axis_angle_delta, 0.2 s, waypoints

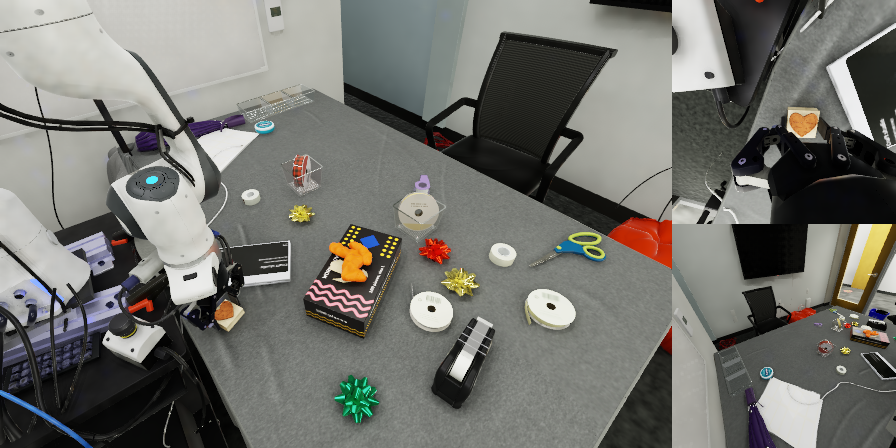R 267 -259 14, 0 0 -100, 90 43 0, 60. Camera 258 -721 611, 40 61 -68, 81 -59 -5

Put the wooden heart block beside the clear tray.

position: 0.1 0.1 0.2; gripper: 1.9
